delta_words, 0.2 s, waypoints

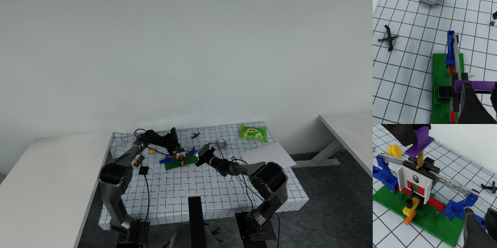R 49 796 469, -52 50 69, 74 -13 66, 15. L -70 767 492, 63 76 18, 23 4 -97, 23. Camera 984, -2 75 66, 100 3 0

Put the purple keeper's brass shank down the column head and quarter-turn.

R right 0 open 1 L left 4 down 3 away 3 tipaway 1 ccw 1 close 23
